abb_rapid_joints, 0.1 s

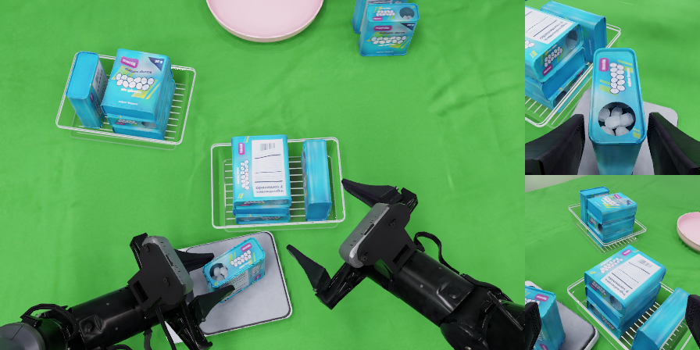R joints 44 80 -20 4 -34 -10, 267 -65 189, 69 63 -37, 70 -71 9, 100. L joints -22 94 -16 47 -48 -15, 228 72 116, 41 -77 -49, -88 -47 -1, 42. Camera 12 29 948, 38 -3 -92, -8 -100 0
T_ROB_R: MoveAbsJ [43.5,80.2,-20.4,3.6,-33.8,-9.8], vmax, fine, tool0;
T_ROB_R: g_MoveTo 99.8;
T_ROB_L: MoveAbsJ [-22.3,93.8,-15.5,47.0,-47.9,-14.6], vmax, fine, tool0;
T_ROB_L: g_MoveTo 42.2;

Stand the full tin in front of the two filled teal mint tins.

T_ROB_L: g_MoveTo 29.9;
